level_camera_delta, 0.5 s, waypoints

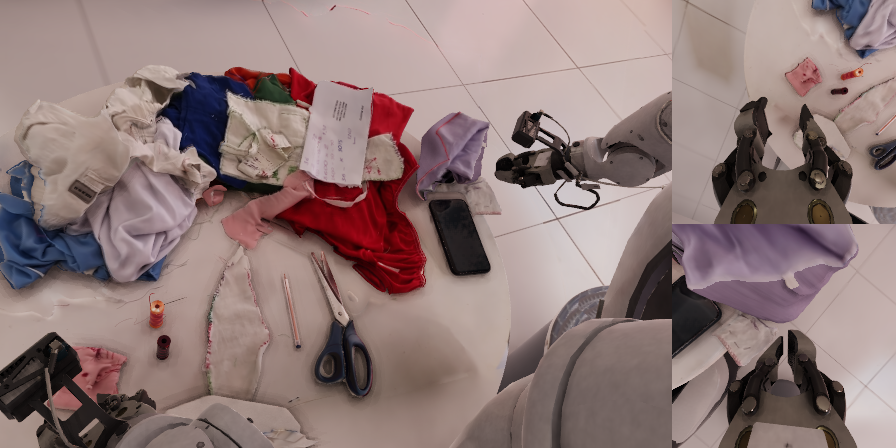R 577 798 703, -58 77 26, 42 1 91, 5. L -75 655 142, -45 82 34, 61 0 80, 40. Camera 822, 24 81 53, 96 -28 0

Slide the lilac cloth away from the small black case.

R495506503500500500499 L500500499500500500502
